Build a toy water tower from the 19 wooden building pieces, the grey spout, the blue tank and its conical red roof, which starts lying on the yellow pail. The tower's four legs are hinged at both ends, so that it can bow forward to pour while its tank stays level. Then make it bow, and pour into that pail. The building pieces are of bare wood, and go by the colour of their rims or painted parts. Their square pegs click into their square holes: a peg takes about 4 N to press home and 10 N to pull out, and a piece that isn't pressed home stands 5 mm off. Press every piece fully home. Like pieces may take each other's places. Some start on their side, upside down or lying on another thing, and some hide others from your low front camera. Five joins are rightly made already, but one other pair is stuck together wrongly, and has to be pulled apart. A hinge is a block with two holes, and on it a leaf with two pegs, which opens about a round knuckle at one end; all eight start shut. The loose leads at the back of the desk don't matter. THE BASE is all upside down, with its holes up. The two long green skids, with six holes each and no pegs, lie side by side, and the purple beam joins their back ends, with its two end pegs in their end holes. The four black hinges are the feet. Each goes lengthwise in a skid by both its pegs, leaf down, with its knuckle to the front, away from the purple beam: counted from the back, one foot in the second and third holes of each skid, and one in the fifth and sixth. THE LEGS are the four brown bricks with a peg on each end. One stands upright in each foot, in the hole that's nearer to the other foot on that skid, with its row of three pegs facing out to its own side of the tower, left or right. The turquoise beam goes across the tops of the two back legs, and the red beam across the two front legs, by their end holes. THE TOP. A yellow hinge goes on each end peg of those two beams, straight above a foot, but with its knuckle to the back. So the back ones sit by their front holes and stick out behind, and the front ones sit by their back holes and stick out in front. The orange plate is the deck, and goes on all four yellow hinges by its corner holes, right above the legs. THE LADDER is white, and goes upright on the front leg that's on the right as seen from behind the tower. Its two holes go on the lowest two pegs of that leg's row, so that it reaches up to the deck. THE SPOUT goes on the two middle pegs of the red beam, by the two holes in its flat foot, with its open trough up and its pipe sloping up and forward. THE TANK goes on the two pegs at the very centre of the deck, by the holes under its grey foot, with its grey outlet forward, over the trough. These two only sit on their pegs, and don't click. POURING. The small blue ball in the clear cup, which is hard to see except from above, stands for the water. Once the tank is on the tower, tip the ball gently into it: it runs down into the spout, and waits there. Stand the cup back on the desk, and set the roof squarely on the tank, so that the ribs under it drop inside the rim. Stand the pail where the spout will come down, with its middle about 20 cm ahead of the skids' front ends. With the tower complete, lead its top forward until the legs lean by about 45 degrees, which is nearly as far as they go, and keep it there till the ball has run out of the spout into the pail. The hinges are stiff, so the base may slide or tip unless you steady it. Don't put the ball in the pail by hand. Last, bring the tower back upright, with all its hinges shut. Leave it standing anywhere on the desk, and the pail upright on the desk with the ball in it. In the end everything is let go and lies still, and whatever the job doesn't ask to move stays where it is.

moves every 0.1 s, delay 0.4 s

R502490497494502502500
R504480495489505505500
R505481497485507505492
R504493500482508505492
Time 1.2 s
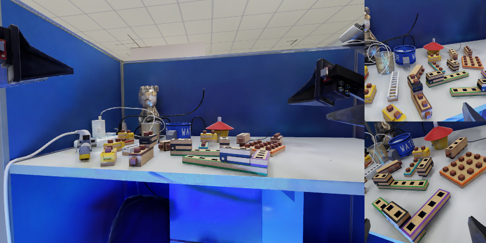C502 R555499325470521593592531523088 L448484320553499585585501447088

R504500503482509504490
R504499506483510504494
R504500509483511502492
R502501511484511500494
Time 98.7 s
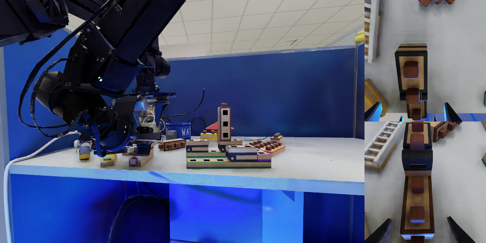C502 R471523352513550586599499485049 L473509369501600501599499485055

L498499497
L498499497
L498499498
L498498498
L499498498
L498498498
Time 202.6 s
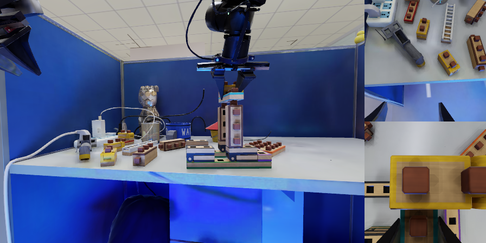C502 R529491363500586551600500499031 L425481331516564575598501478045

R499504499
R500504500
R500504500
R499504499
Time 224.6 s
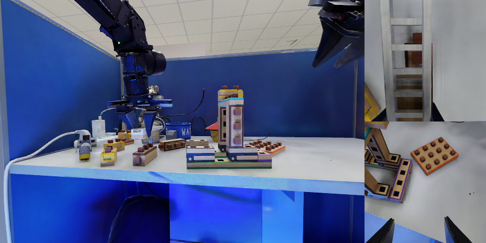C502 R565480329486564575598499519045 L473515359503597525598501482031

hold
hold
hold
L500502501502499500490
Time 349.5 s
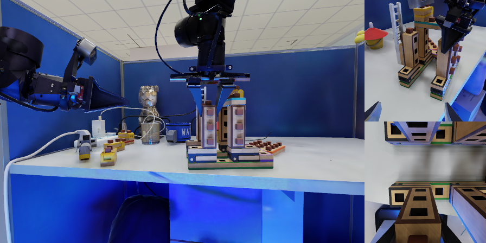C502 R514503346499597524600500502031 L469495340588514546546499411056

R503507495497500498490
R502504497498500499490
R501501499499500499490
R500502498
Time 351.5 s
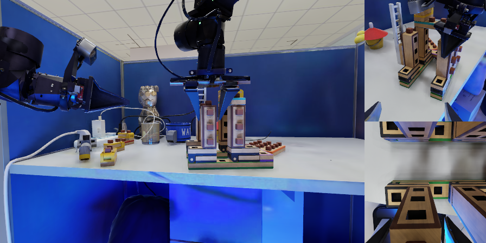C502 R514505346501597523600499502045 L469495340588514546546499411056

R501495501
R501495501
R501496501
R501497501
R501498501
R501498501
R500498500
R500498500
R500498500
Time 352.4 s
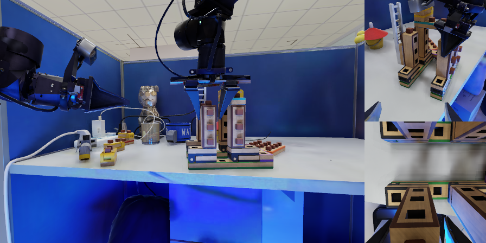C502 R514504346501597524600499502045 L469495340588514546546499411056

R500498500
R501498501
R501498501
R500498500
hold
R501498500
R501498500
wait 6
R500494499 L493494512498496501500
R500487497 L486489525495492502500
R500484496 L484487530493491502500
R500479494 L486495532492490502500
R500475492 L488500534491490503500
R501472491 L487501537490489504500
R511473495501500503500 L487503537490489504500
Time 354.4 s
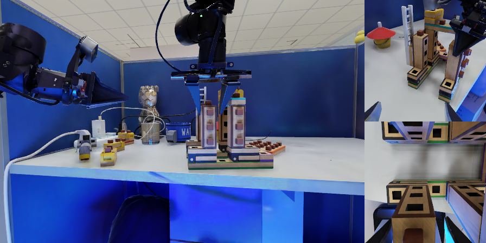C502 R515500346501597524600499502045 L465491347584517551552497415056

R522474498503499505500 L487505535490489504500
R526473501504498506500 L488506535490489504500
R515485500502498504500 L492504522494492502500
R516492499502497504500 L491505520494493503500
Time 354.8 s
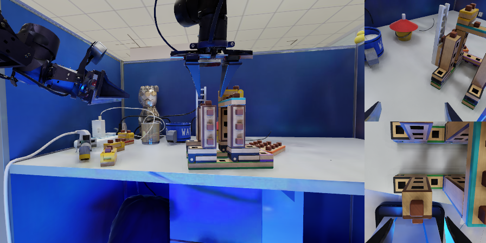C502 R515490344500597525600500503045 L462490359578525558561491421056

R524493499504496505500 L490505526493492504500
R531486503508497507500 L487507532492490505500
R518490504507497505500 L491506520494492503500
R517494501508496504500 L490507519494492503500
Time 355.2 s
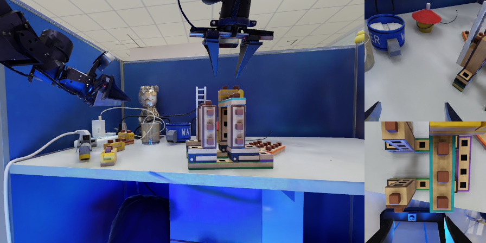C502 R524481344493595530600506504045 L458492370569535563571486431056

R524496498509495504500 L488507525493491504500
R532491498512495505500 L486509530492490506500
R518494501509496503500 L490507518494493504500
R516497498510495502500 L489510518494493504500
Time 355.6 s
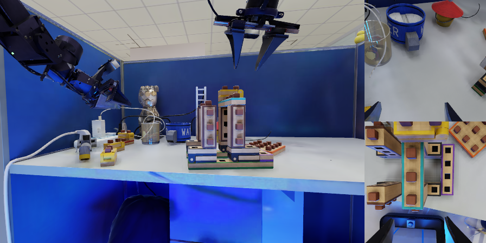C502 R534477344489592538599510505045 L455495379561543566577485439056

R523499494513495501500 L486512524492491506500
R526496494514495501500 L485512525492490506500
R522499493516495499500 L483515524491489507500
R523504489516495497500 L482518527491489508500
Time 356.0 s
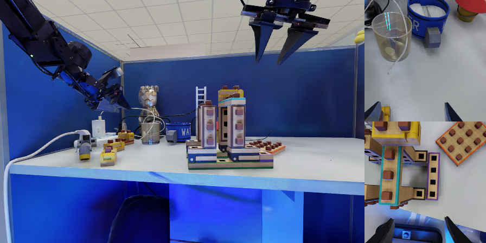C502 R546475342484586549599513510045 L451498388551553568584485448056

R518502491514495497500 L484516521492491507500
R513507489512495496500 L485517518492491507500
R510515484511495496500 L484517519492491508500
R510517481510496496500 L484518519493491508500
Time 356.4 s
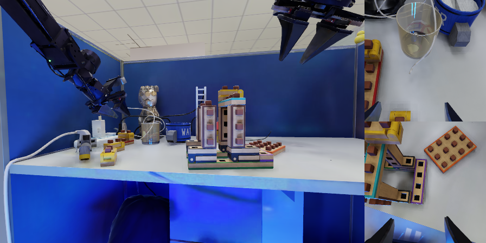C502 R557475337484577562599510513045 L446503398539562567590488459056

R504508491507497498500 L489512510495494505500
R498500500504497500500 L492510508496495504500
R496498504502497501500 L494509511497496503500
R496499504502498501500 L494511511498496503500
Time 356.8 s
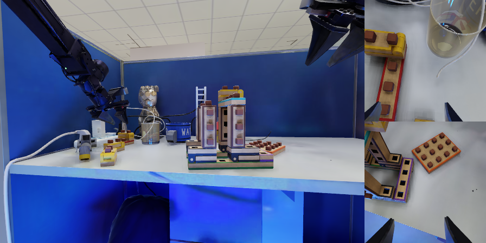C502 R564479330487568572599501517045 L440510406526572564595493470056

R497499504 L494511508498497503500
R497499504 L495507507498497503500
R498500504 L496504506499498502500
R498500503 L496504505499498502500
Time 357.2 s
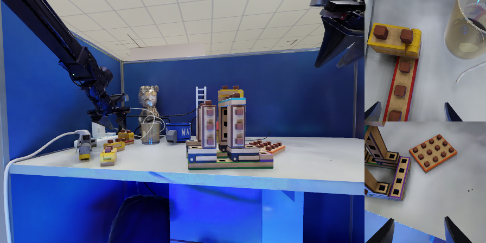C502 R565480328487565575598499518045 L438515410518576562597497475056

R497500503 L496504505499498502500
R497499503 L496504505499497502500
R498500504 L496503504499498502500
R498500504 L497501503
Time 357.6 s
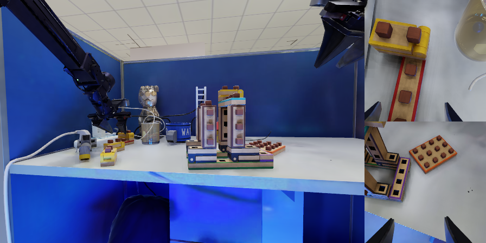C502 R565480328487565575598499518045 L436519412515578560597499478056

R497499503 L498499501
R497499503 L498498501
R497499503 L498497501
R497500503 L499497501
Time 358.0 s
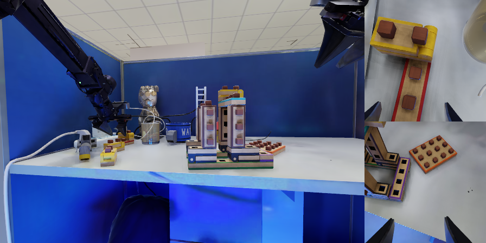C502 R565480328487565575598499518045 L435521414512580559598500479056

R497500503 L498498501
R497499503 L498498501
R498499503 L499498500
R498500503 L499498500
R497500503 L498498501
R497499503 L499498501
R498499503 L499498500
R498500503 L498498500
R498500503 L499498501
R498499504 L499498501
R497500504 L498498500
R497499503 L498498500
R498499503 L499498501
R498499503 L499498501
R498499503 L498498500
R498499503 L498498500
R497499503 L499498501
R497500503 L499498501
R497500503 L498498500
R497499503 L498498500
R498499503 L500505507
R498500503 L501512512
R497499503 L501514512
R497499503 L501510510
R498500503 L501504510
R498500503 L502503509
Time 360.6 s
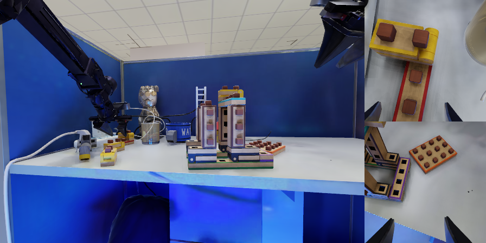C502 R565480328487565575598499518045 L436524416512580559598500479056

R497500503 L502503507
R497499503 L501501505
R497499503 L500500506
R497500503 L500500507
